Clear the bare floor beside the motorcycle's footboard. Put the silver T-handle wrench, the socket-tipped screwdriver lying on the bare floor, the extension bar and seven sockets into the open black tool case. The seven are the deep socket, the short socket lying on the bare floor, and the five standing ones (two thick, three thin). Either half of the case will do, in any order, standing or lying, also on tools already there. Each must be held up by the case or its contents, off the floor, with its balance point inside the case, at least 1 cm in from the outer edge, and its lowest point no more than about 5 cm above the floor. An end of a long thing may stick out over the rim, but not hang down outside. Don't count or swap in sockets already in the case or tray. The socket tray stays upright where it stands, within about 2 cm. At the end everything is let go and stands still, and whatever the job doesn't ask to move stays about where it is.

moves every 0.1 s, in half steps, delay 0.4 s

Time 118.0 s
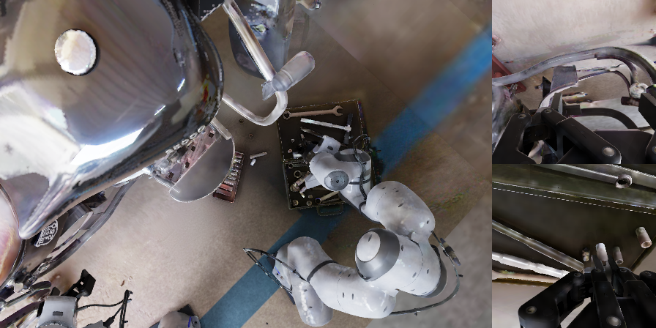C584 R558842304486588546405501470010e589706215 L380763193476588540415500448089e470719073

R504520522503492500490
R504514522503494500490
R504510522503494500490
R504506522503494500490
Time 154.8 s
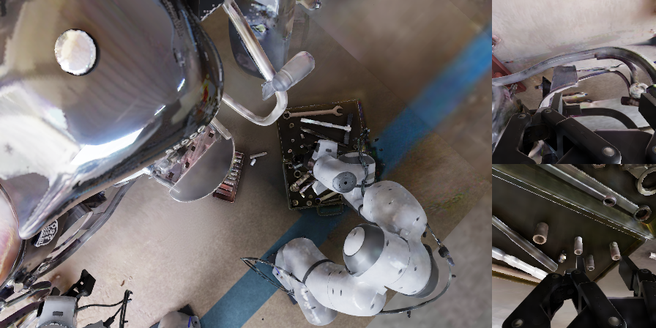C584 R553840297476589538419503441046e580703217 L380763193476588540415500448089e470719073

R442494504496448495500
R441500503495448496500
R440504501493448498500
R438508502493448498500
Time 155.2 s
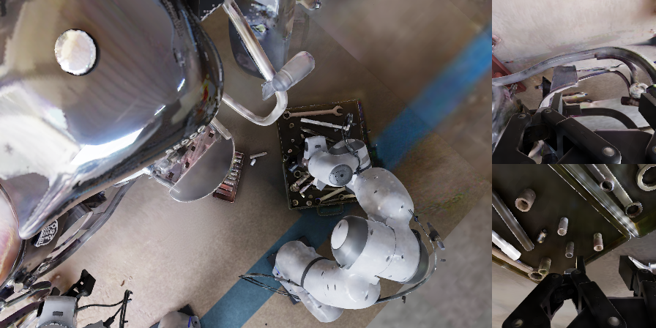C584 R545839296471590532439508421046e575703223 L380763193476588540415500448089e470719073

R440510501493448498500
R442512500492448499500
R445512497490450497500e458530560
R462512499492462499500e460524549
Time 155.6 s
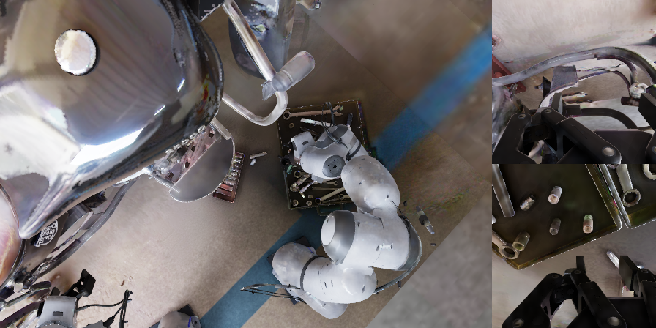C584 R537839295468592523462510408046e570704228 L380763193476588540415500448089e470719073

R467512500493470498500
R469508499496478501500
R472506499494484502500
R474506500494486502500
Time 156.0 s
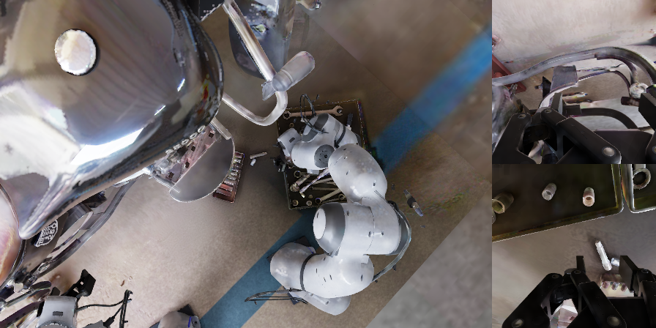C584 R529840294466593514486510402046e566707234 L380763193476588540415500448089e470719073

R477506500494488502500
R479506499494488502500
R480506498494488502500
R482506496494486502500e470512520
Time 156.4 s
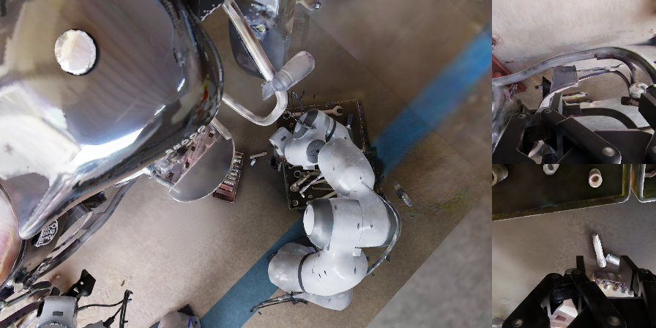C584 R524841294467594510496509401046e561708237 L380763193476588540415500448089e470719073

R488506497496488501500e473512518
R490504500496492501500
R493502501497494502500
R494500502495496504500
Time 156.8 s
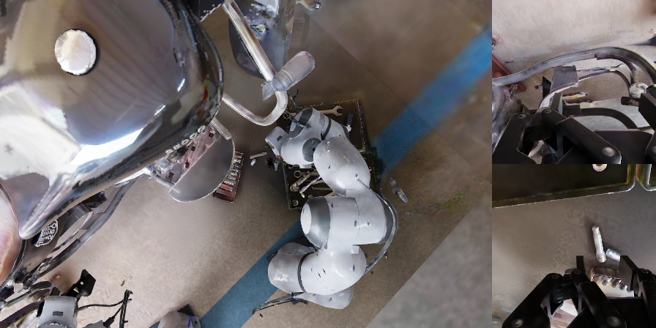C584 R521842294466594509499509400046e560708238 L380763193476588540415500448089e470719073

R497498502495496504500
R497498502495496504500
R494500502495496504500
R494500502495496504500
